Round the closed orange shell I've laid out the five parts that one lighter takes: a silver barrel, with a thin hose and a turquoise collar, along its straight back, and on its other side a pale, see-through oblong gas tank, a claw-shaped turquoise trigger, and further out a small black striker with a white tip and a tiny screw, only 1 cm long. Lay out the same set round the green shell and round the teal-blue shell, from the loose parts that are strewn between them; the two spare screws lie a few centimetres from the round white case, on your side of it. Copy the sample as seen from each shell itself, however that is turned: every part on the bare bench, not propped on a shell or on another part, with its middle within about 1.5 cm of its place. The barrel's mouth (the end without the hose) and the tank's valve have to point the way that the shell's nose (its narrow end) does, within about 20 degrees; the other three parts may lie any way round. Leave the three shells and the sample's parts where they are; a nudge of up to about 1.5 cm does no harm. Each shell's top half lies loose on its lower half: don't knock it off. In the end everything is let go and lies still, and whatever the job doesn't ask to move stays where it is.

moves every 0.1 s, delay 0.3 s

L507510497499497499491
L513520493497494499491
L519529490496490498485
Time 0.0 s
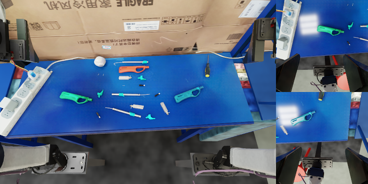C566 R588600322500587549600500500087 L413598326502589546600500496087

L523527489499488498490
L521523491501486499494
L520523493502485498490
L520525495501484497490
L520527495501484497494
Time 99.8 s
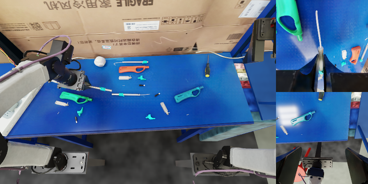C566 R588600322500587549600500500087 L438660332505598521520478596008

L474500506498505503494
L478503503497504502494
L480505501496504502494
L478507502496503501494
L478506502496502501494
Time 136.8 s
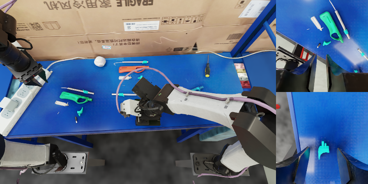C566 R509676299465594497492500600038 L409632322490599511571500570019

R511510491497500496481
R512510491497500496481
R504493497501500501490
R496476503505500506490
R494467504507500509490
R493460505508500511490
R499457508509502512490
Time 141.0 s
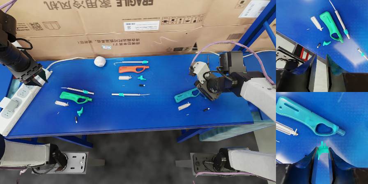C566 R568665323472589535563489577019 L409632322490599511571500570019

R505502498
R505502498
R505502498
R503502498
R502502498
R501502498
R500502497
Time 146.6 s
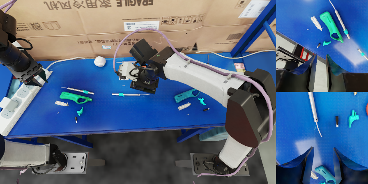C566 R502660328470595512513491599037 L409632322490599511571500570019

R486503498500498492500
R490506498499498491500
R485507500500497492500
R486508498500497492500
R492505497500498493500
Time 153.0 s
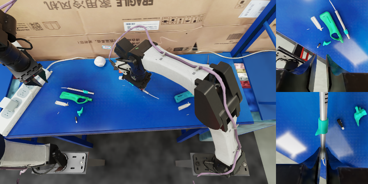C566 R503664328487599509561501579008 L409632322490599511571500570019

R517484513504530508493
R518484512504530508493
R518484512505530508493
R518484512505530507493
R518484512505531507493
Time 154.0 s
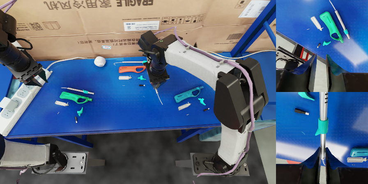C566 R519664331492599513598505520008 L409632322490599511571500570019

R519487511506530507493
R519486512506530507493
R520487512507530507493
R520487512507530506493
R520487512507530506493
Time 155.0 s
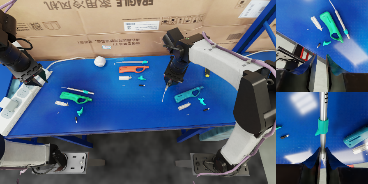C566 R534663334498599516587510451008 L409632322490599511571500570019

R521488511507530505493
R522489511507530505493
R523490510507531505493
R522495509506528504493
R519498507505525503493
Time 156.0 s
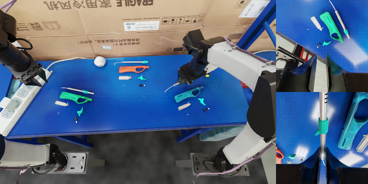C566 R547664336505599514543511410008 L409632322490599511571500570019

R507507502501504499493
R507510501500503499493
R507510501500503499493
R507508501
R507504502502503500493
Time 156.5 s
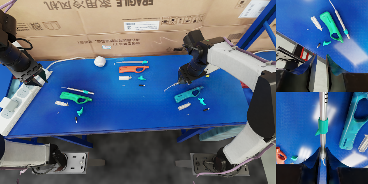C566 R548665336505599514540511409008 L409632322490599511571500570019

R507503502502503500493
R507504502502502500493
R507504502502502500493
R506504502502502500493
R506504501502502500493
R506504501502502500493
R506504501502502500493
R506504501502502500493
R506504501502502500493
R505502502
R503499503
R501497503
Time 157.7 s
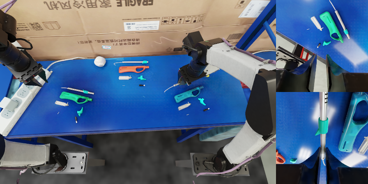C566 R549668336506599512539509408008 L409632322490599511571500570019

R501497502
R501497501
R501497500
R501497500
R501497500
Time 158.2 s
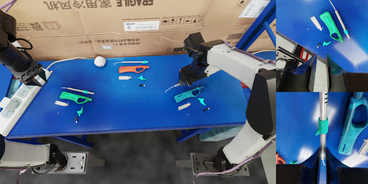C566 R549668336506599513538510408008 L409632322490599511571500570019

R500496500
R500496500
R500496500
R501504498499500499493
R501511495496500499493
R501517494494500498493
R501523493492500498493
R502525492491500498493
R501522493492500498493
R501515495495500499493
R500510496496500499493
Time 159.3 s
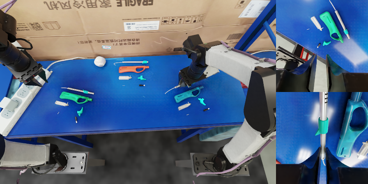C566 R550672335508599508538505408008 L409632322490599511571500570019

R500508497497500499514
R500507497497500499511
R500507497497500499509
R500507497497500499500
R500507497497500499500
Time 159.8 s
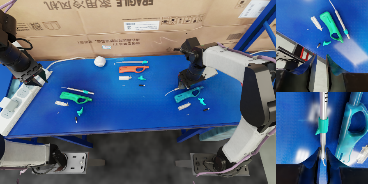C566 R550674334508599506538503407019 L409632322490599511571500570019

R500507497497500499500
R498494502502499501500
R497478509507499502500
R496468511510499503500
R495460513513499504500
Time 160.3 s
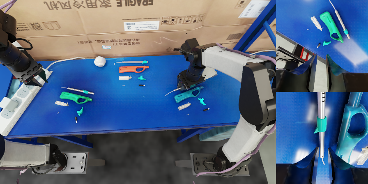C566 R550676334509600504537501407019 L409632322490599511571500570019

R498449513515498504500
R501445510515497504500
R514443499512493501500
R527442488508489498500
R538444476502484495500
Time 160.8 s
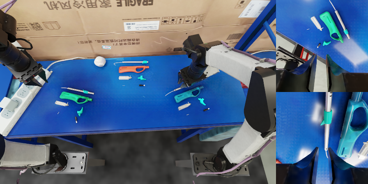C566 R550665337506598517537513408019 L409632322490599511571500570019

R543447468498481492500
R544450464495478491500
R545451463493477491500
R542452465493477492500
R538455466493478492500
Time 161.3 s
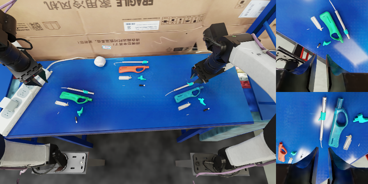C566 R562650332508598520548513413019 L409632322490599511571500570019

R530460469494480494500
R524464472495482495500
R515472479498486497500
R508479484499490498500
R503483488501493499500
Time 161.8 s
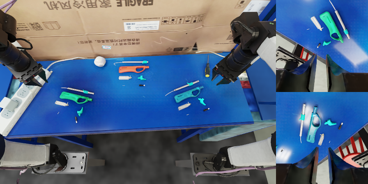C566 R577638323512598513565502424019 L409632322490599511571500570019

R502483492502495499500
R502484493503496499500
R502484494503496499500
R501484494503496500500
R501484494503497500500
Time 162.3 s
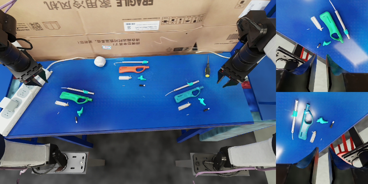C566 R578637321513599511568499427019 L409632322490599511571500570019

R501484494503497500500
R501483495503497500500
R501484495503497500500
R501483495503497500500
R501484495503497500500
R501484495503497500500
R501484495504497500500
R501484495504497500500
R501484495503497500500
R501484495503497500500
R501484495503497500500
R501484495504497500500
R501484495504497500500
R501486496503498500500
R501488497502498500500
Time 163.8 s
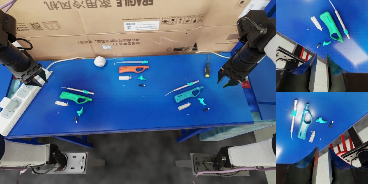C566 R578637321513599511569499428019 L409632322490599511571500570019

R501490497
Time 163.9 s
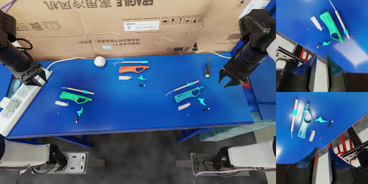C566 R578635320513598512569500428019 L409632322490599511571500570019

done
